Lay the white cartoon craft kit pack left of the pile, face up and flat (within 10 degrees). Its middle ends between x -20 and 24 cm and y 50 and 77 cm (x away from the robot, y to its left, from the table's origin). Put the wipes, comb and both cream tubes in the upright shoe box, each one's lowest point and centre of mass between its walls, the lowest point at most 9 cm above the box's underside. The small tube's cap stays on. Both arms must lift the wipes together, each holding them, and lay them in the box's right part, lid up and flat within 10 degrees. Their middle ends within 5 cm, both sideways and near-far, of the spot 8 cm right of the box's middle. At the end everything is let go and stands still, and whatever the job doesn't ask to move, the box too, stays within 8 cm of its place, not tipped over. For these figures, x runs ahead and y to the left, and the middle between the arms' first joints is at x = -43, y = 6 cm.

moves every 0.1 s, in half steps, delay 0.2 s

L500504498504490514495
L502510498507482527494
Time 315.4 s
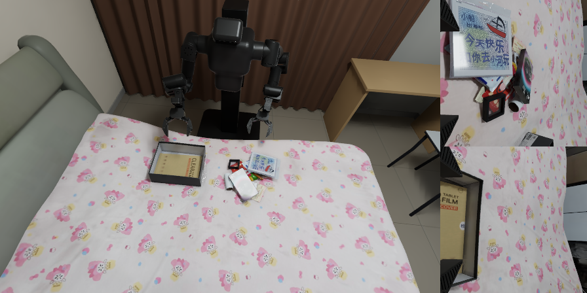C549 R444730453501561420400500499108e442720574 L563766488474559424405495529108e603691612

L506518495511470543485e490512497
L508522495516462555487e489514495
L504528498516462557480
L505526493516460557486
L507528493516458559481e477518494
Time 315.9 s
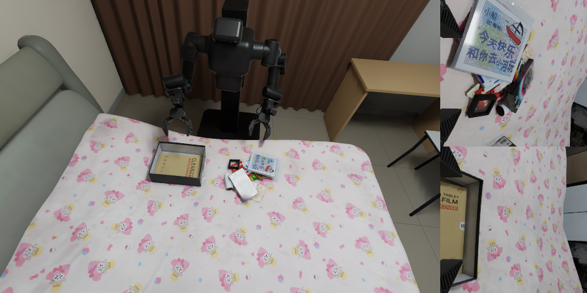C549 R444730453501561420400500499108e442720574 L563769488470556423411455501091e599693612

L507528491516458559486e493516489
L499536494516462559480
L497534490516460559486
L500540486516462555482e482526482
L500540484514464551487e497526476
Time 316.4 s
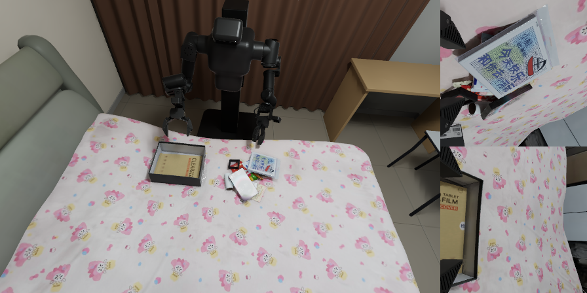C549 R444730453501561420400500499108e442720574 L564777485471551419461416461062e590699610

L495536489512476537488
L493526491509484525493
L497512494504490514500
L500506500e515502494
Le520500496
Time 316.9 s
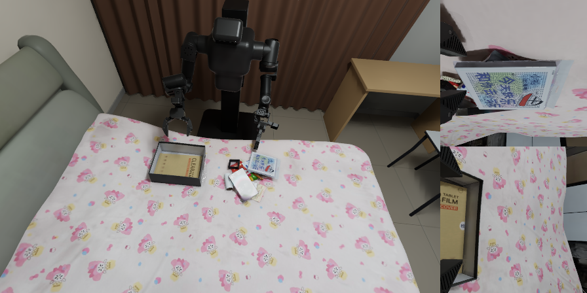C549 R444730453501561420400500499108e442720574 L564783482472550418491414451049e588703607

L496502502
L496502502
hold
hold
hold
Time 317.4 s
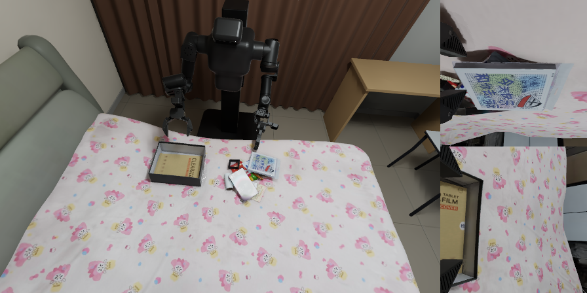C549 R444730453501561420400500499108e442720574 L564784482472550418492413451049e590704605

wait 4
L497510490
L494518481
L489518473498500498500e527522469
L489516471e536522464
L483510476
L487508477
L492506479e525512473
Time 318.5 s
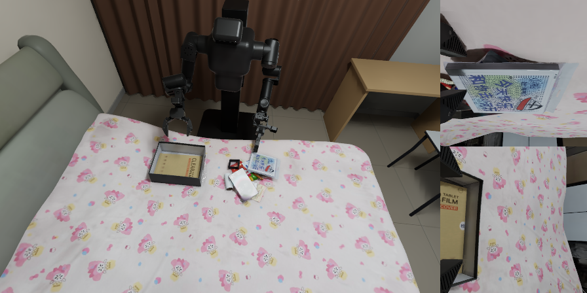C549 R444730453501561420400500499108e442720574 L562787476473549417491413452048e593708600

L494506479e535510470
L493496493488502503489
L496486502477500509489
L504478514465498512474
L505466513453498515478e516508480
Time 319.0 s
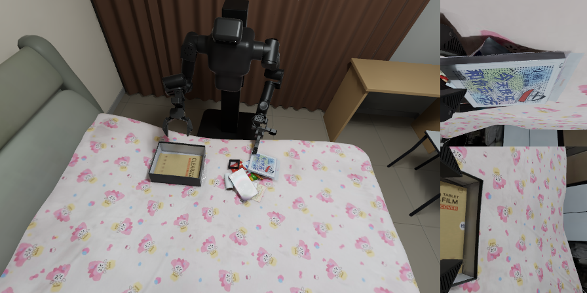C549 R444730453501561420400500499108e442720574 L561784473472536411495407464037e598710595

L505466511467498510467e528504479
L502462502480500504476
L502452498490500503487
L508452497498500500489
L508466495498500500489e525486503
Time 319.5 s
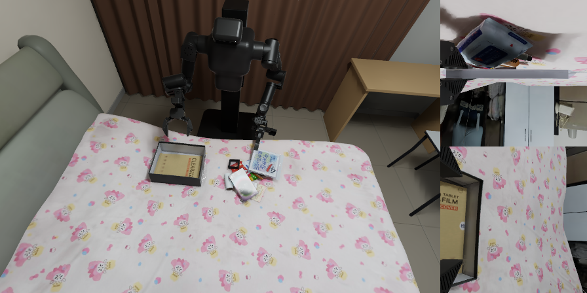C549 R444730453501561420400500499108e442720574 L562774475471514405502401485013e601710594

L504484496498500500489e517496494
L496494498
L496494496
L500494496
L500494496
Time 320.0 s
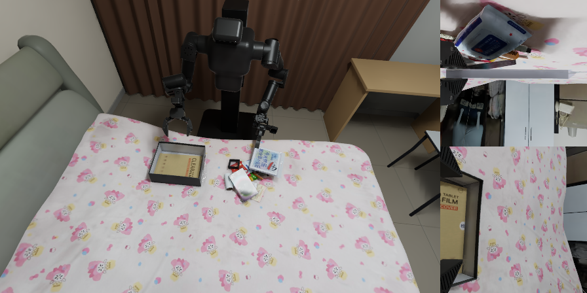C549 R444730453501561420400500499108e442720574 L563772475471514405502401485013e604708595

L500496496
hold
hold
hold
hold
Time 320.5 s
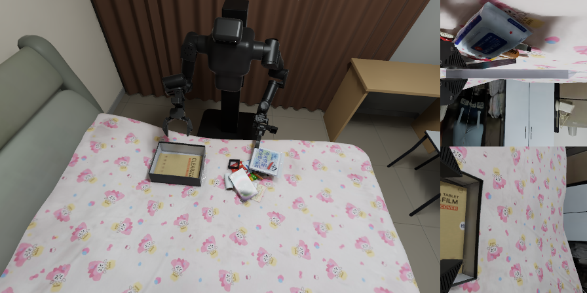C549 R444730453501561420400500499108e442720574 L563771474471513405502401485013e604708594

L523496485502494500490
L547494471504488498490
L585492447506480495490
L607496430507476493490
L618498419507474491490e514518460
L620504417507474493490e513522450
L608512424505476493490
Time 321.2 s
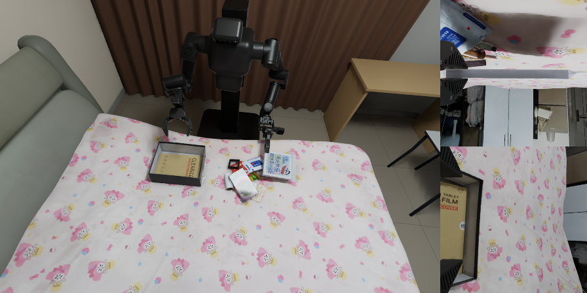C549 R444730453501561420400500499108e442720574 L584772461489522403501402478013e605710590

L603518430505478493490
L571532454504486498490
L548540475502494498490
L523548493508498499514
L514544498512500501507
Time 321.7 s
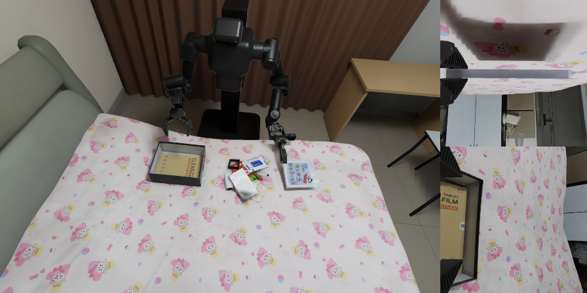C549 R444730453501561420400500499108e442720574 L606778446504526403501403474013e606715580

L504538502528500501517
L501536506542500501513
L496510502534500502516
L498502502528500503511
L500500502514500502506
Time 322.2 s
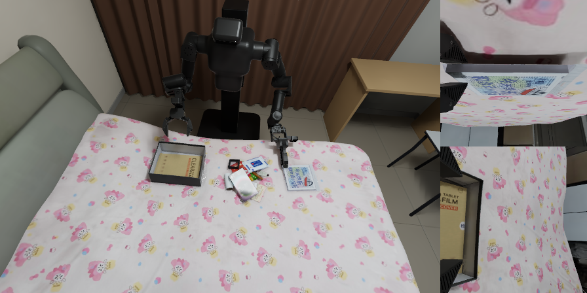C549 R444730453501561420400500499108e442720574 L607788447505550414502414450032e608715577

L502496500
L500504504
hold
hold
R511504505502498500500 L498492522502502498506
R523506510504494500500 L495484543504504498506
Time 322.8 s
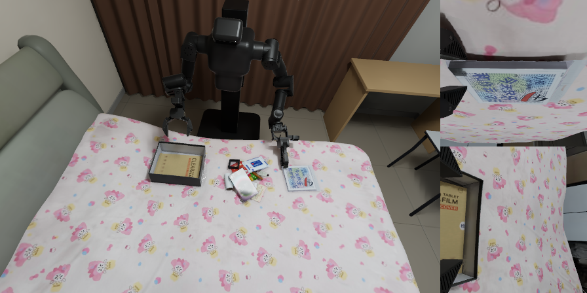C549 R444730453501561420400500499108e442720574 L607787447504556417503417444038e612712578

R542508518506490501500 L478446543508526485518
R551510521508486501500e487496495 L463412534511544475516
R565512525510482501500e487496489 L460422520498554466521
R562518530512482503500 L460456520488558463514
R574518532512480503500 L468492524484556462516
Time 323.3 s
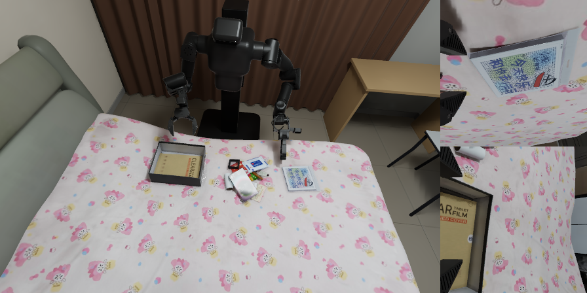C549 R455733458508566425401500490108e440720573 L601773455492558419473421445058e624702582

R568520533512480503500 L472504517480556462510
R566522533512480503500 L476518519480556462513
R566524533513478505500 L478518517478556462509e523484471
R568526535511476505500e470486481 L478520517478554462513e517490472
R568528535509474505500 L479518514478552462510
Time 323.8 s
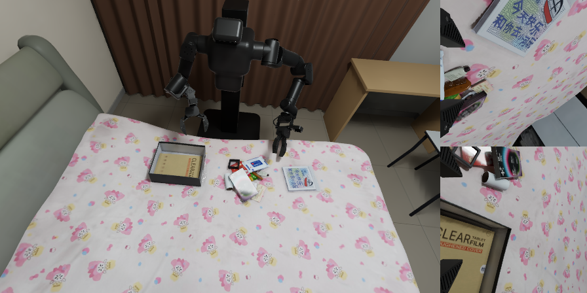C549 R474738467520574436404500471108e434718569 L592771458467548419427432490078e636691575

R569530539509472505500 L479514510478554462513
R569528541509472505500 L479514510476554462509
R567528539509472505500e473484473 L479514508474554463513
R567528539509472507500e474484467 L477516511476554462509
R560528538507474507500 L474518505476554462511
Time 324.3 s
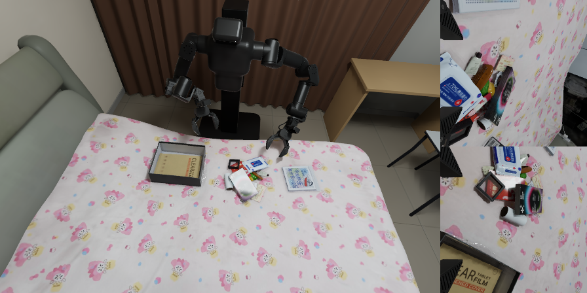C549 R493746478532580449415500447108e431716563 L584774462442547433419469549097e640690564

R564526537507474505500 L472522503476554464507
R554524532507478505500 L470530499476548466507e486526463
R551518527504480504500e486484463 L467534496478544468500e480532466
R538514520504484502500e476478464 L471528493484532480500
R522514516502488504500 L479522490489522487500
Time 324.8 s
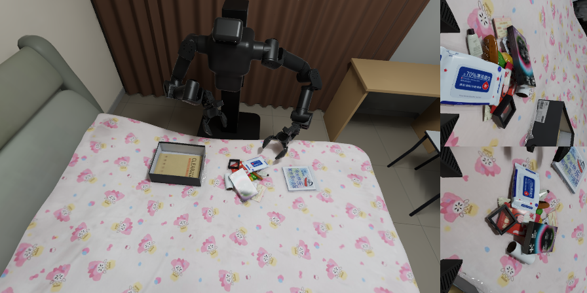C549 R507751486537584460427500432108e429714556 L576781464432555452444504583107e639692555

R511506507502494502500 L489516495495510492500
R504502504e493494491 L496504496
Re491494493
hold
hold
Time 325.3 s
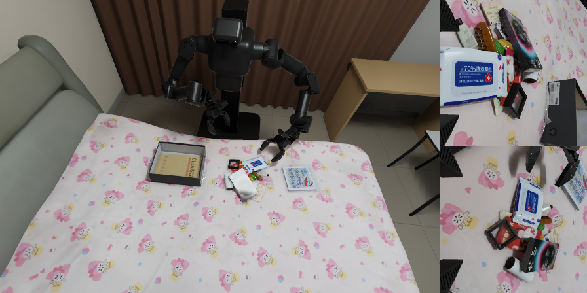C549 R510752488538585464430501428108e427711552 L574783463431556455453511587108e636696552

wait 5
R510506499500494502500 L496518496
R518512498500490502500 L489538493
R530518497500484504500e491476455 L489548493
R538524496503478506500e491468439 L493546491
R539534492503472508500 L499534492
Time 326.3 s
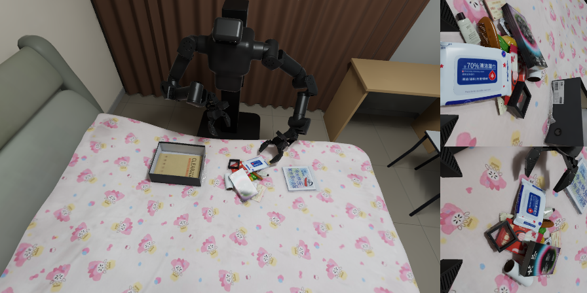C549 R514755488540586467435501424108e427709547 L572790462430556456453511588108e633700551

R549536489501470508500 L504520496
R557536490501468510500 L504512498
R559538492503466510500e531450412 L502512500
R559538490503466508500e533446412 L500508500502500500478
R551540484501466510500 L502506500502500500478
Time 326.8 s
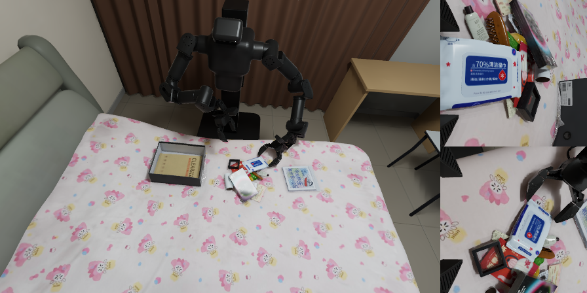C549 R527765487541589481458500409108e431701530 L571796461431556455453511587108e628705549

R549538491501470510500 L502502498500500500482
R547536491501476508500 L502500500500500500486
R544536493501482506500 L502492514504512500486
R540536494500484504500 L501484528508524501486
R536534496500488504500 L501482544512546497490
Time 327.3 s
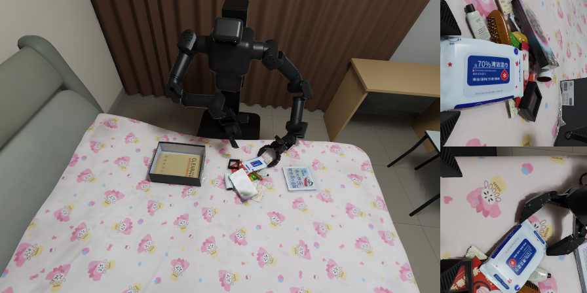C549 R539775484538592492481500402108e442693516 L571796464429558460456509590101e628705547

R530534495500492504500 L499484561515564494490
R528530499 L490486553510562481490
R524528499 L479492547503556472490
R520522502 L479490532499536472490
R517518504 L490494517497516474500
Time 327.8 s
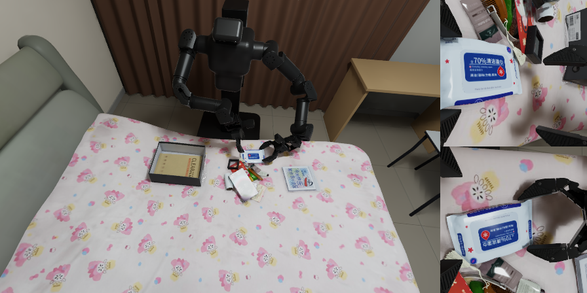C549 R546783482537593495487500401108e451692513 L569793478428570504505500600090e630701539

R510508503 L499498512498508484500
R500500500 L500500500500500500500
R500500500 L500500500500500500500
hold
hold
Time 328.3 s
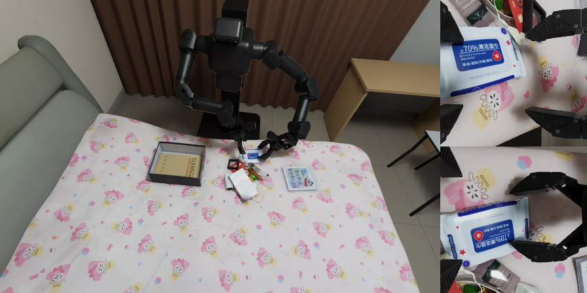C549 R547785482537593495487500401108e453693513 L568793480437577507512500599087e634696537

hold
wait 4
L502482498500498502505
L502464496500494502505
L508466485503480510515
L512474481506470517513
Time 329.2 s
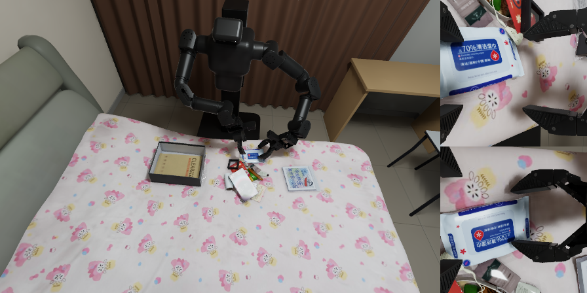C549 R547785482537593495487500401108e453693513 L568789479437577506510501599089e635695538

L519490486505472513515
L515494488503478510510
L508498495503490506506
L506500499
hold
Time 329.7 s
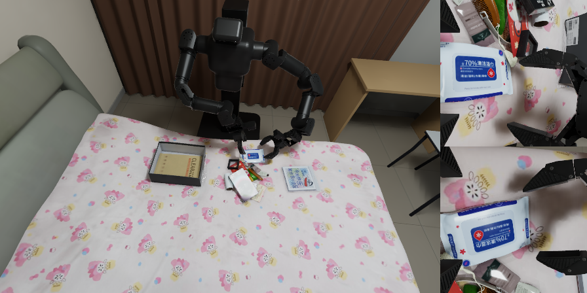C549 R548785482537593495487500401108e453693513 L570786476428570496490496599108e638693541

hold
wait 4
L492512497512500503500
L485526496526502503500
L485538494526500503500
L487544493522500502500
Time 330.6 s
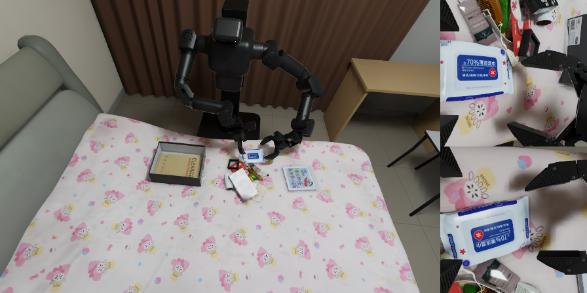C549 R548785482537593495487500401108e453693513 L569788477427568503492486599108e635696539

L494536499512500501500
L498522498
L504516504
L501512506
L500508504500500500478
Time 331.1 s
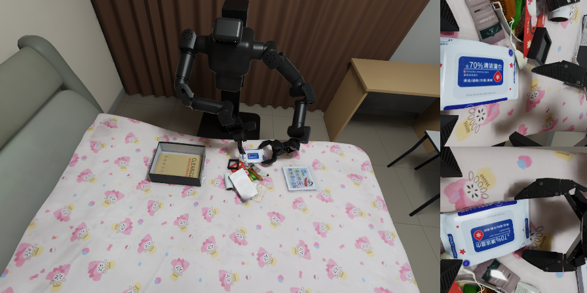C549 R548785482537593495487500401108e453693513 L567795476426567509492477597108e627703534

L498506502500502500478
L500506502502502498482
L500504502502500498489
L500504502500500500489
L500504502500500500488
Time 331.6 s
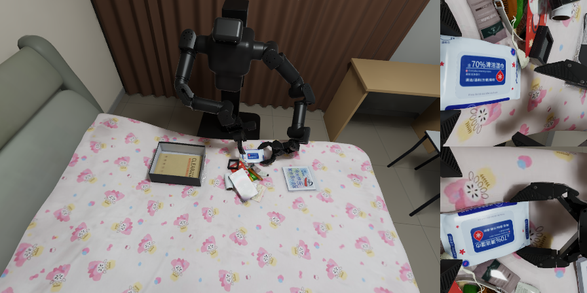C549 R548785482537593495487500401108e453693513 L567796476426567510492477597099e626704534

L500506504
L500504504
L500504502
L500504502
L500504502
L500504504
L500504504
L500504502
L500504502
L500504504
L500504504
L501496506490504497490
L501488508477508494490
L496484521469522489490
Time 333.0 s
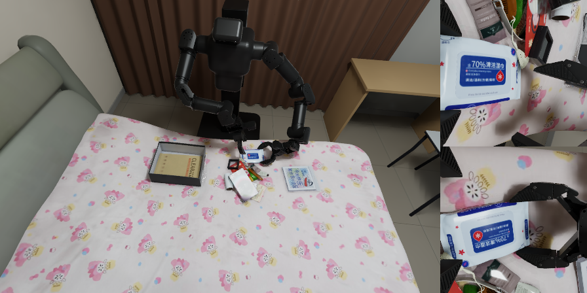C549 R548785482537593495487500401108e453693513 L567796476427567508493480598099e627703535

L491486531466534484490
L491492529480528482490
L493498525492516481490
L496500515497508488490
L496498515
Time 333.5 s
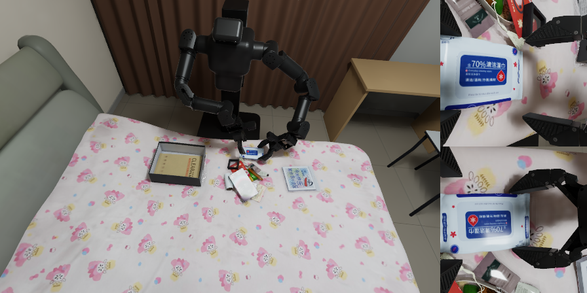C549 R548785482537593495487500401108e453693513 L566794479439579504509502600099e634697538

L499500508
L501500506
L500500504
L500500504
hold
hold
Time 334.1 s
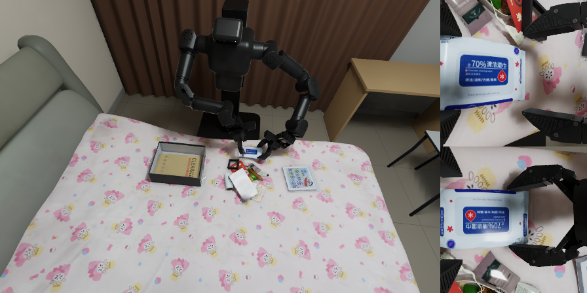C549 R548785482537593495487500401108e454693513 L566794480440580505511502599099e635696538

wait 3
R502516504502500504500
R507534505505500508500
R507542507505500506500
R505544506502500504500
R498540504
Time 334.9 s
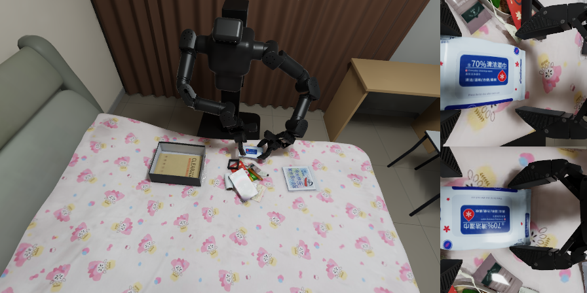C549 R549790483534594497487502401108e458694513 L566794481440580506512502599099e635696538

R501532506
R498518502500500502472
R498506502502500502472
R500500502500500500476
R498500500500500500487
